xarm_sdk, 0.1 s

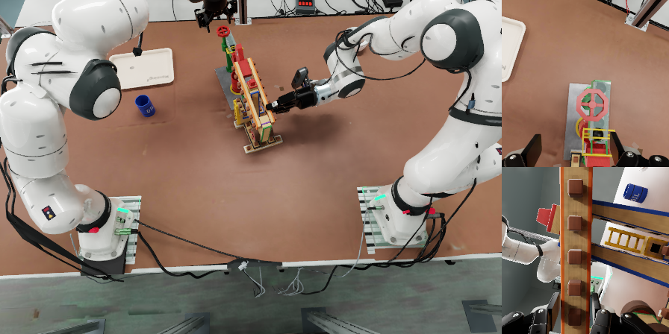R 323 -75 187, -29 96 -1, 24 6 -97, 41. L 600 87 311, 24 2 -97, 38 -92 8, 78. Camera -257 11 1030, 39 -1 -92, -5 -100 -1
right.set_servo_cartesian([323.2, -75.3, 186.7, -90.4, -14.1, 16.7])
right.set_gripper_position(387)
left.set_servo_cartesian([600.2, 87.2, 311.4, 175.5, -13.4, 23.2])
left.set_gripper_position(740)

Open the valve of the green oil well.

right.set_servo_cartesian([323.1, -75.5, 186.7, -90.4, -14.1, 16.7])
right.set_gripper_position(384)
left.set_servo_cartesian([622.0, 76.5, 305.4, 178.7, -14.7, 20.0])
